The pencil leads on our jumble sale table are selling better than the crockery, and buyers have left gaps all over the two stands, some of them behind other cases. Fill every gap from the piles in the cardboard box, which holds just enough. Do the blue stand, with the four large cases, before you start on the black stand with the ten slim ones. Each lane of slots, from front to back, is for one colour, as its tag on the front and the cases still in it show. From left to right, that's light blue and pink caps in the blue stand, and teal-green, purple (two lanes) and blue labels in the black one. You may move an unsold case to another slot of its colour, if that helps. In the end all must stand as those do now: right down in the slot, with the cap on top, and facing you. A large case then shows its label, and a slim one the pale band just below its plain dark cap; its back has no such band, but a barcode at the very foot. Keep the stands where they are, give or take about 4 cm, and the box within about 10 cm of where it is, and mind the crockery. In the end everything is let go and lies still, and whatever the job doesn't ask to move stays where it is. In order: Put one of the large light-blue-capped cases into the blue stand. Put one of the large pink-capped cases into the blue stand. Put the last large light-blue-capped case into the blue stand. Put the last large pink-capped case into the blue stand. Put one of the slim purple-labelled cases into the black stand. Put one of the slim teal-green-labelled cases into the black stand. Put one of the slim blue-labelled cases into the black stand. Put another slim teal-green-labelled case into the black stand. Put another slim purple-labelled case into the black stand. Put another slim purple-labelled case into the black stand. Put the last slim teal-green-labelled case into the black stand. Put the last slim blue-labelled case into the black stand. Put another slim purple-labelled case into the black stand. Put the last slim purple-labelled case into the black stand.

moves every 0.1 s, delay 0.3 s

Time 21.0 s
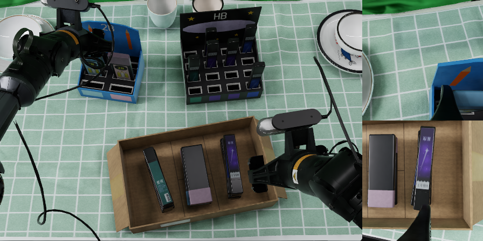C566 R541673306486593533598508520081 L452683377506572569599502489045

L500508500
L500508501
L500505501
L500502500
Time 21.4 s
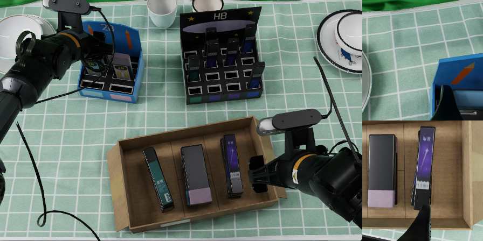C566 R541673306486593533598508520081 L452686377506572569599502489045

hold
hold
hold
R494500501499500501500 L500500500500500500514
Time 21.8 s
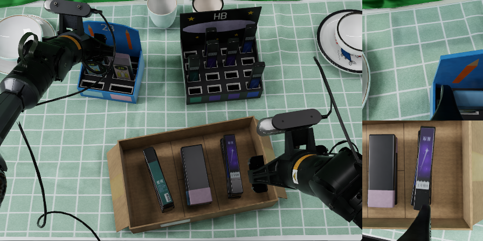C566 R541673306486593533598508520081 L452688377506572569599502489045

R488500503498501501500 L500500500500500500510
R475502506495501502500 L500495498500500500508
R463502509494501503500 L500490496
R465501507494500502500 L499488495
R463504505494501502500 L500479489
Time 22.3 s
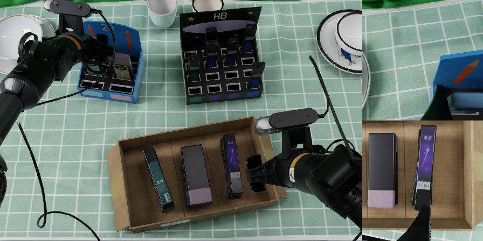C566 R540674307487594531598508519081 L452687377506572569599502489055

R461506504494501501500 L500470485
R457508503493501501500 L501464481499500499500
R470505500495501501500 L503473486
R474506498495501501500 L506473482499502498500
